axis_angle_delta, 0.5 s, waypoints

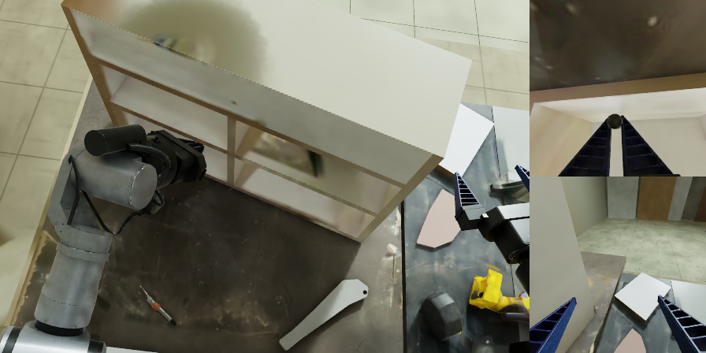R 535 -322 218, 94 25 -25, 26 -97 0, 103. L 608 164 34, 58 -29 -76, 45 89 0, 14. Camera 195 45 829, 42 -2 -91, 11 -99 8

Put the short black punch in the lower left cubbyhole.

left position: 1.3 -0.7 -0.4; rotation: 0.64 0.01 -0.77 1.1; gripper: 0.0
